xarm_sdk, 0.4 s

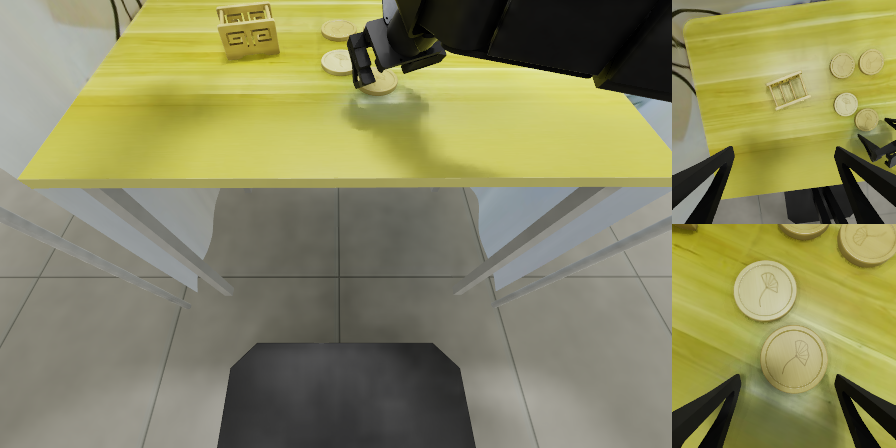R 669 -54 34, 46 21 -87, 43 -90 1, 93. L 741 221 272, 31 -5 -95, -13 -99 1, 99. Base. Camera 217 25 310, 49 0 -87, 0 -100 0
right.set_servo_cartesian([669.1, -53.7, 34.1, 179.4, -30.0, 25.6])
right.set_gripper_position(789)
left.set_servo_cartesian([740.8, 221.3, 271.6, 179.6, -18.4, -7.4])
left.set_gripper_position(843)
base.move(0.0, 0.0, 0.0)

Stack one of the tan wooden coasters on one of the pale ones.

right.set_servo_cartesian([689.9, -51.2, 31.2, 179.3, -30.0, 24.8])
right.set_gripper_position(828)
left.set_servo_cartesian([740.8, 221.2, 271.7, 179.6, -18.4, -7.4])
